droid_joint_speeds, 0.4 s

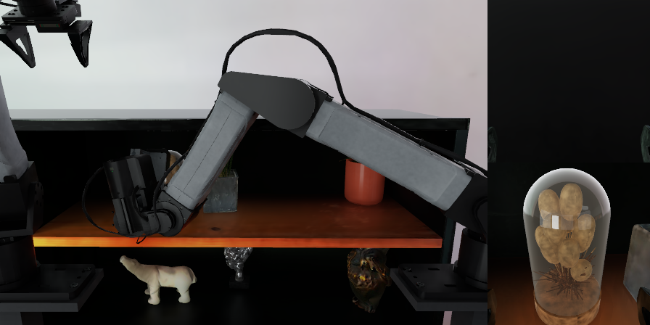R joints 75 153 96 46 78 11, 301 173 271, 100 -6 -4, -5 -100 1, 98. L joints 14 77 99 -85 7 12, 272 355 537, 46 -1 -89, -1 -100 0, 98. Camera -415 5 494, 98 0 -22, 0 -100 0

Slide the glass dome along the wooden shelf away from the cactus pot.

[-0.12, 0.04, 0.13, -0.17, -0.07, 0.06, 0.00, 0.00, 0.00, 0.00, 0.00, 0.00, 0.00, 0.00]
